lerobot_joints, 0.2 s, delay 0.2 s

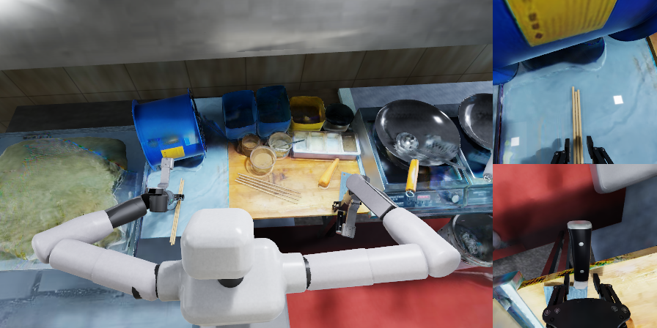R joints 3 107 -30 -110 -36 -45 39, 291 -443 19, 8 -2 -100, 31 95 0, 39. L joints -105 70 126 -125 -129 23 50, 391 247 35, 42 -4 -91, -9 -100 0, 29. Camera -137 -46 1193, 50 -1 -87, -5 -100 -2
{"right_j1.pos": 2.9, "right_j2.pos": 106.7, "right_j3.pos": -30.2, "right_j4.pos": -109.8, "right_j5.pos": -35.7, "right_j6.pos": -45.5, "right_j7.pos": 38.5, "right_grip.pos": 55, "left_j1.pos": -104.9, "left_j2.pos": 70.2, "left_j3.pos": 125.9, "left_j4.pos": -125.4, "left_j5.pos": -129.5, "left_j6.pos": 23.2, "left_j7.pos": 50.1, "left_grip.pos": 41}

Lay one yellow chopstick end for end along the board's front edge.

{"right_j1.pos": 6.1, "right_j2.pos": 110.1, "right_j3.pos": -30.3, "right_j4.pos": -110.7, "right_j5.pos": -31.9, "right_j6.pos": -47.9, "right_j7.pos": 39.7, "right_grip.pos": 41, "left_j1.pos": -104.9, "left_j2.pos": 70.2, "left_j3.pos": 125.9, "left_j4.pos": -125.4, "left_j5.pos": -129.5, "left_j6.pos": 23.2, "left_j7.pos": 50.1, "left_grip.pos": 41}
